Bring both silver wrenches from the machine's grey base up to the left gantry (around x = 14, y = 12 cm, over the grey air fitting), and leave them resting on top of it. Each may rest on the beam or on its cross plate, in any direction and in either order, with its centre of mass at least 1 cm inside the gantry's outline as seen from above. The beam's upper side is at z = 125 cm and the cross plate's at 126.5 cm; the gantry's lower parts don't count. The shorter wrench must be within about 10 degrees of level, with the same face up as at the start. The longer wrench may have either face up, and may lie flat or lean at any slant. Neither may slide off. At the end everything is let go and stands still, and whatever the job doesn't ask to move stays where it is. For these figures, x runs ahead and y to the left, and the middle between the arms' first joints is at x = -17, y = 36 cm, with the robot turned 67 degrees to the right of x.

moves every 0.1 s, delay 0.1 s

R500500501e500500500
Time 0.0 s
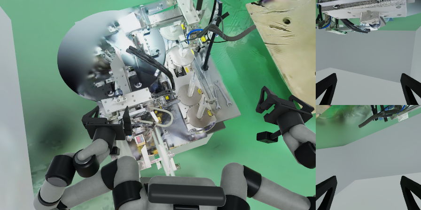C567 R584663329504536593406469516089e621713250 L464678324506537593400507504089e413723256

R501500503499499503500e500500501
R503500506498499507500e500501502
R504501510497499511500e501502503
R505499512497498513500e501502503
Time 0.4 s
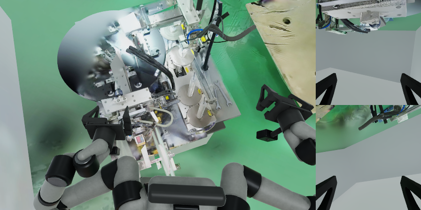C567 R584664331502539592408465516089e621713250 L464678324506537593400507504089e413723256

R508498515497498517500e501503503
R512498518496499520500e501504504
R514499521496500523500e501505505
R516498523496500525500e501506506
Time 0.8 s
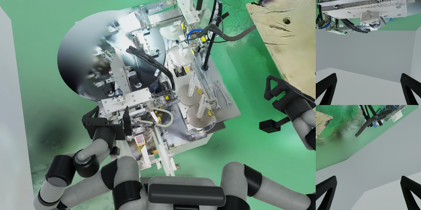C567 R588665338491542590419445518089e621714252 L464678324506537593400507504089e413723256

R519500526496500527500e501507507
R522501529496501529500e501507508
R524504532495502531500e501507508
R526507535494503532500e501507510
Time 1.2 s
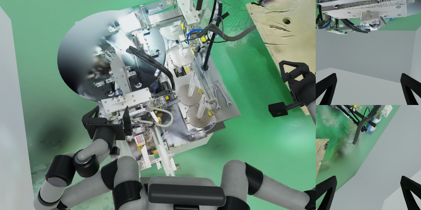C567 R596667350476541588446419523089e622717254 L464678324506537593400507504089e413723256

R528512537494503533500e500508511
R528516539494504533500e499509511
R529523541493506533500e499509512
R527530542491507532500e498509512
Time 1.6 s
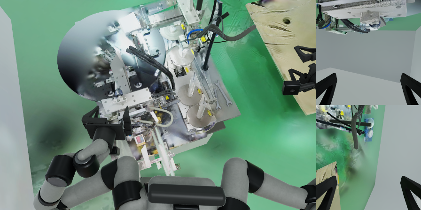C567 R608674365465535587488406533089e622720258 L464678324506537593400507504089e413723256

R524538542490508531500e498510513
R521545542489509530500e497510514
R516553541487510529500e496510514
R511560539485511527500e496509515
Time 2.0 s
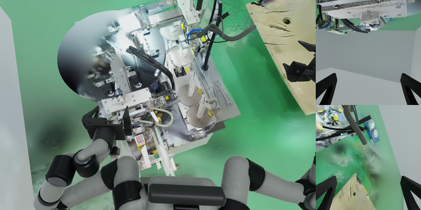C567 R617693382462532587532417545089e621724264 L464678324506537593400507504089e413723256

R503565535484510524500e495508515
R496570531483510522500e494508515
R489574525482510519500e494508515
R482576519481509516500e493507514
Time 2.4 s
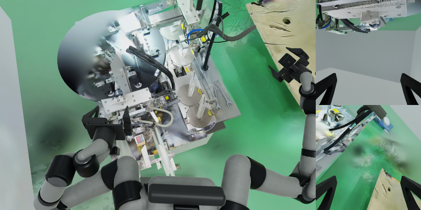C567 R618722396463540584564445554089e619728269 L464678324506537593400507504089e413723256

R477576513481508513500e493506515
R473574506481507511500e492505514
R470571500480506508500e492505514
R468567494480505505500e492504513
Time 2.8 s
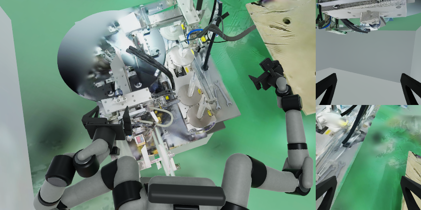C567 R608755400464556575577473558089e617730275 L464678324506537593400507504089e413723256

R468562489482505503500e492503512
R469556485483504501500e493502511
R471552481483502500500e493502510
R473545480485501499500e493502510
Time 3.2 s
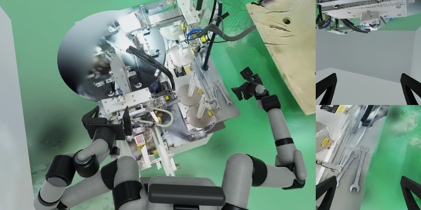C567 R595781395465573559581492558089e614732280 L464678324506537593400507504089e413723256

R478538480487501497500e494501508
R481533480488500497500e495500507
R485526482490500497500e496500506
R490520486493500497500e497500505
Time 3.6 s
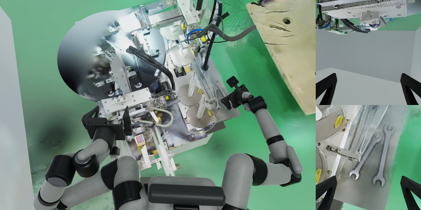C567 R585796386467583545581500559089e612733283 L464678324506537593400507504089e413723256

R493514490495500498500e498500503
R496509493497500499500e498500502
R499504497e499500501
R500502499
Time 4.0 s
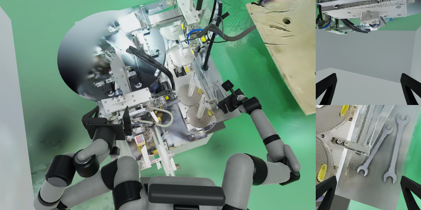C567 R582801383469587540581502559089e611733284 L464678324506537593400507504089e413723256

hold
hold
R500502499
R500502499
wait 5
R498505499500501500460
R496509498500501500460
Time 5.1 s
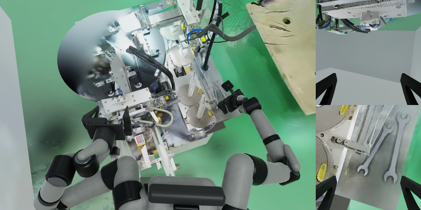C567 R583801383470587540581502558082e611733284 L464678324506537593400507504089e413723256

R493516497499500501474
R493521496499500500495
R494525495
R495523497
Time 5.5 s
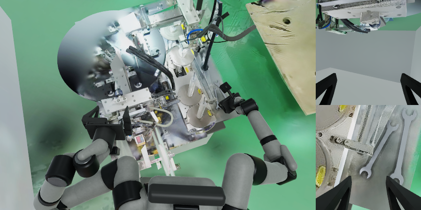C567 R580806382469587539582503557048e609735284 L464678324506537593400507504089e413723256

R497521499
R499518500
R499515500
R499508500
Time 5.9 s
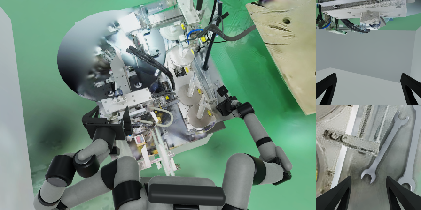C567 R579814382470587539582503557048e606739285 L464678324506537593400507504089e413723256

R499507499
R500507500
R501509500
R500509499
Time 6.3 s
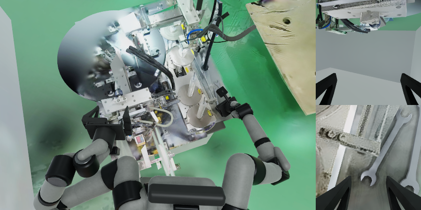C567 R579817382470587539582503557048e605740285 L464678324506537593400507504089e413723256

R499507499
R499505499
R500505499
R500504500
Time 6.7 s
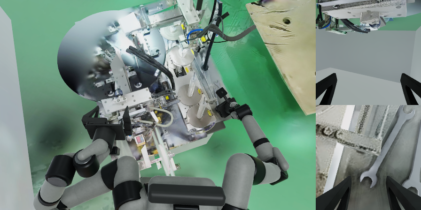C567 R579819382470587539582503557048e605741285 L464678324506537593400507504089e413723256

R500504499
R500503499
R500503500
R500502500
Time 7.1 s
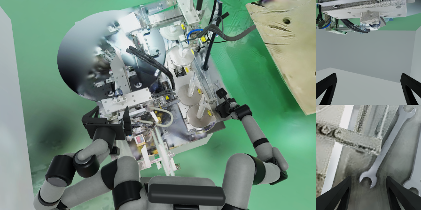C567 R579820382470587539582502557048e604741285 L464678324506537593400507504089e413723256

hold
hold
hold
hold
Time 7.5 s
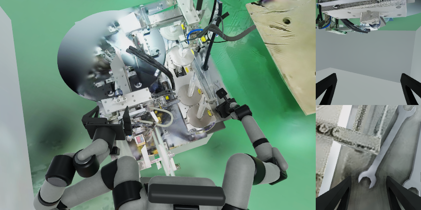C567 R579820382471587539582502557048e604741285 L464678324506537593400507504089e413723256

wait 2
R499501499
hold
R500501500
R499501500
R499501500500501501460
R500501500500501500460
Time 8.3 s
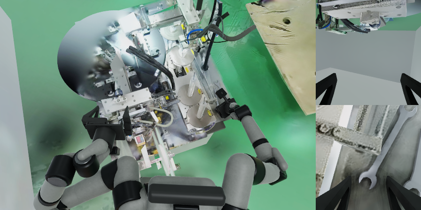C567 R579820382470587539582502557042e604742285 L464678324506537593400507504089e413723256

R500501500500501500466
R501500501500500500476
R500500501500500500476
R501500501501501500476
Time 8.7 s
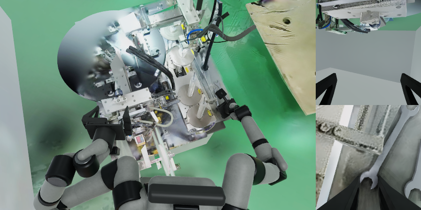C567 R579821381470587539582502557025e604742285 L464678324506537593400507504089e413723256

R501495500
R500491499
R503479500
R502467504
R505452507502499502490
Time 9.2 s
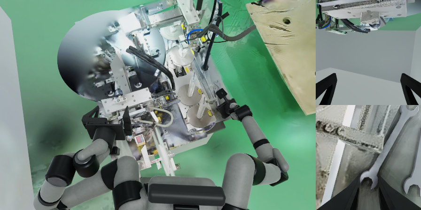C567 R579818380470587539582503557025e606740284 L464678324506537593400507504089e413723256

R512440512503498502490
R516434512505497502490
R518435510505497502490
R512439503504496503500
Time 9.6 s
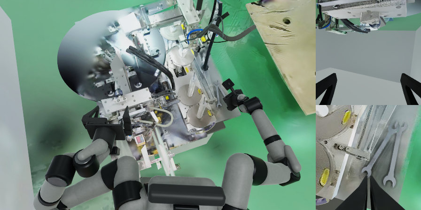C567 R582795385466584543581503559002e612732283 L464678324506537593400507504089e413723256

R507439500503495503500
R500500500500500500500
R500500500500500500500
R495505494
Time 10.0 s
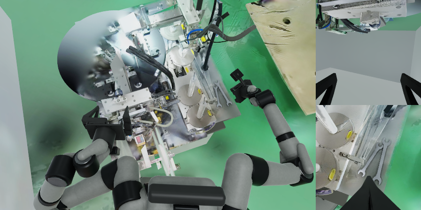C567 R585780387463581546579501562000e617723282 L464678324506537593400507504089e413723256

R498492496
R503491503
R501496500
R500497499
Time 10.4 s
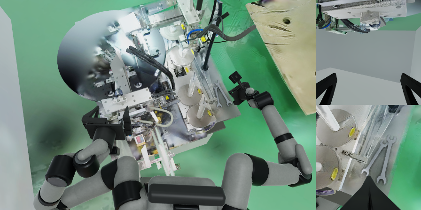C567 R584781385462581544578503562000e616725281 L464678324506537593400507504089e413723256

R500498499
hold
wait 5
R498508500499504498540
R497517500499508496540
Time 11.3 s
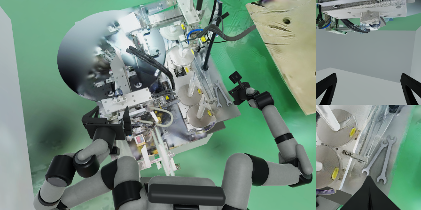C567 R584781385462581544579503562004e616725281 L464678324506537593400507504089e413723256

R495529500497511496540
R490537498496511498520
R492532497496508498507
R497534497497507498500
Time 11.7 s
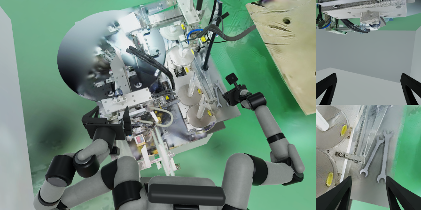C567 R582789386471584546586501551048e612731283 L464678324506537593400507504089e413723256

R498536499498506498500
R498529500498504498500
R497533497498503499500
R499532500500503498500
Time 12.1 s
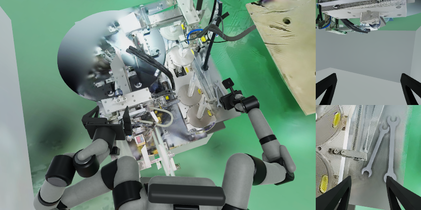C567 R581800385475586545589503545049e608737284 L464678324506537593400507504089e413723256

R500529501
R498527498
R499522500
R499519499
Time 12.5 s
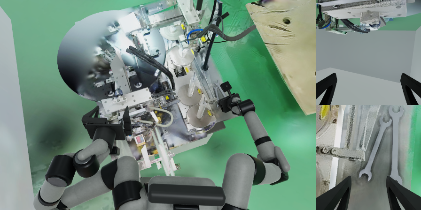C567 R582809386477586546590501543049e605741285 L464678324506537593400507504089e413723256

R498517498
R499515498
R499514499
R498510498
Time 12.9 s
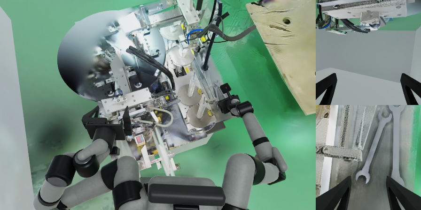C567 R582813386478586546590500543049e604742285 L464678324506537593400507504089e413723256

R497509498
R497509499
R498511498
R498509498
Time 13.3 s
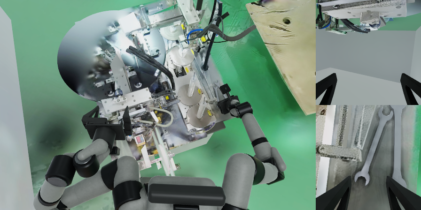C567 R582816386478586546590501543049e603743285 L464678324506537593400507504089e413723256

R498508498
R497507498
R497507498
R498507498
